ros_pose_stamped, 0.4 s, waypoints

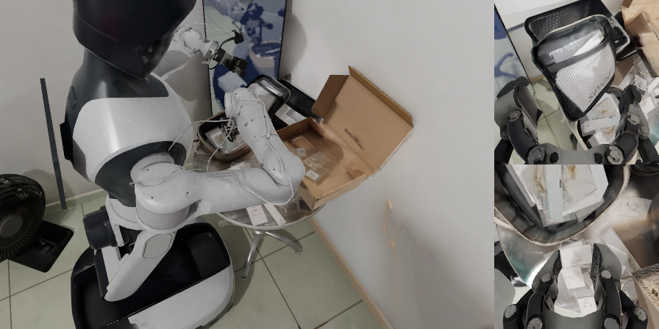R 343 116 136, 11 30 -95, 94 -34 0, 39. L 491 377 214, 66 -58 -49, -42 -82 39, 105. Camera 13 -621 1032, 26 54 -80, 90 -44 0
right_pose: {position: {x: 0.3425, y: 0.1157, z: 0.1360}, orientation: {x: -0.809, y: -0.566, z: -0.131, w: 0.092}}
right_gripper: {position: 0.0392}
left_pose: {position: {x: 0.4908, y: 0.3769, z: 0.2141}, orientation: {x: 0.855, y: -0.109, z: 0.420, w: 0.283}}
left_gripper: {position: 0.1048}

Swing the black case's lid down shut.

right_pose: {position: {x: 0.3404, y: 0.0516, z: 0.1517}, orientation: {x: -0.809, y: -0.565, z: -0.131, w: 0.093}}
right_gripper: {position: 0.0403}
left_pose: {position: {x: 0.5112, y: 0.3773, z: 0.1695}, orientation: {x: 0.840, y: -0.099, z: 0.400, w: 0.354}}
left_gripper: {position: 0.1019}
